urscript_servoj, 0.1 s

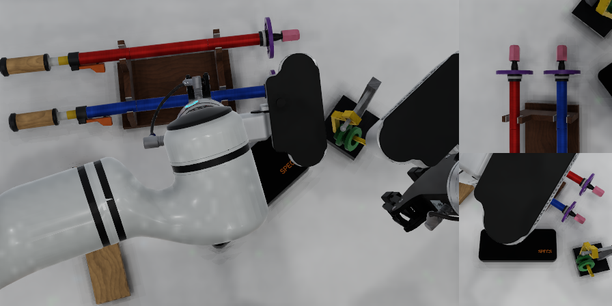R joints 43 76 -102 -131 -106 -107 223, 269 -172 233, 22 14 -96, 54 -84 0, 29. L joints -75 -108 136 75 138 80 189, 414 12 132, 42 -1 -91, -91 4 -42, 25. Camera 152 22 924, 25 -4 -97, -16 -99 0
servoj([0.7482, 1.3241, -1.7735, -2.2862, -1.8465, -1.8645, 3.8844]) # right
rq_move(134) # right
servoj([-1.3153, -1.8824, 2.3786, 1.3122, 2.4114, 1.4002, 3.2958]) # left
rq_move(151) # left

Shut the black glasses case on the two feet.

rq_move(132) # right
servoj([-1.2540, -1.7404, 2.3806, 1.5298, 2.3697, 1.4803, 3.2619]) # left
rq_move(150) # left
